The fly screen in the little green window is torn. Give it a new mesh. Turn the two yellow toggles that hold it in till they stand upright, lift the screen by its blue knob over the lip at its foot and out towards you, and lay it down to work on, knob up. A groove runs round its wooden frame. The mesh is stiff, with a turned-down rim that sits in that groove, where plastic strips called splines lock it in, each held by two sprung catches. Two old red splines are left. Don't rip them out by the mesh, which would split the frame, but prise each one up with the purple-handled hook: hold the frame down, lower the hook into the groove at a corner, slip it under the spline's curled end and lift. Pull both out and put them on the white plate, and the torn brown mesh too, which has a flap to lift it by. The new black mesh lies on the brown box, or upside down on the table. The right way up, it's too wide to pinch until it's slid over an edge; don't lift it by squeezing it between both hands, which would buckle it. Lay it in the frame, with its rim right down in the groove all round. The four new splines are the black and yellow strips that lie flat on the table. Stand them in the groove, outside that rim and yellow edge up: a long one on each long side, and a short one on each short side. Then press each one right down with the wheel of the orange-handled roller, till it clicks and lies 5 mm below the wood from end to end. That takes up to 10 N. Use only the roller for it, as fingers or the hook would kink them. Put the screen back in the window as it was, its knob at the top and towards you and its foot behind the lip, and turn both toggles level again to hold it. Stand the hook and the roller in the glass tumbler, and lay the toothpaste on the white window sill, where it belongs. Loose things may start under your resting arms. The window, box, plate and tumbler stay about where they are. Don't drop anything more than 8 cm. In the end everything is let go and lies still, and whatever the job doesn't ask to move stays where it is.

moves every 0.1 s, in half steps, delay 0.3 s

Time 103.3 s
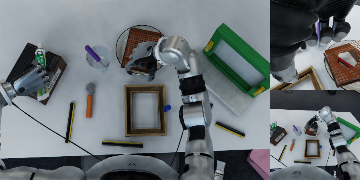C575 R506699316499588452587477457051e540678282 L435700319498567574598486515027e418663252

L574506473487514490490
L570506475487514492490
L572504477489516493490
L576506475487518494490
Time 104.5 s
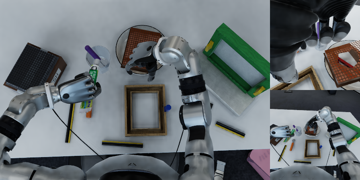C575 R506699316499588452587477457051e540678282 L472702308524579557597476491027e420667258

L568520476492524503490
L566520476494524503490
L540518485496516503490e519526523
L532516486498514504490e518524518
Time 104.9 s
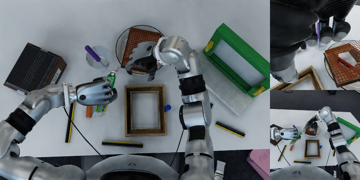C575 R506699316499588452587477457051e540678282 L484704304532581548594475478027e423671263

L532512490498512504490
L534506490500512502490
L529506492500512502490
L526508489500510502490
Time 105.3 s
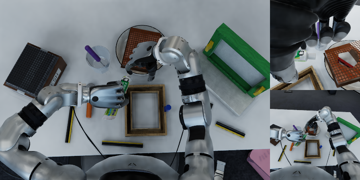C575 R506699316499588452587477457051e540678282 L491707302535583543593476471027e427675268

L524508489498510502490
L521508491498508502490
L521506491500508502490
L521506491500508502490
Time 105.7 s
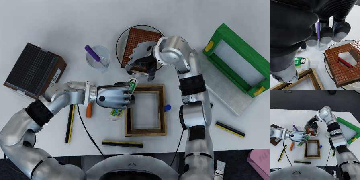C575 R506699316499588452587477457051e540678282 L495708302536584541592477467027e429677270

L517504490500508502490
L511504491500506500490
L507504493
L507502493
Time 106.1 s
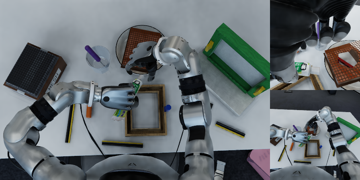C575 R506699316499588452587477457051e540678282 L497708301536584540591478464027e431677272

L509500493
L509500493
L505500495
L502500496
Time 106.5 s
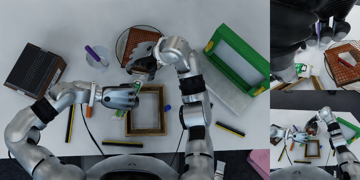C575 R506699316499588452587477457051e540678282 L498709301536584540591478464027e431677272

L502500496
hold
hold
hold
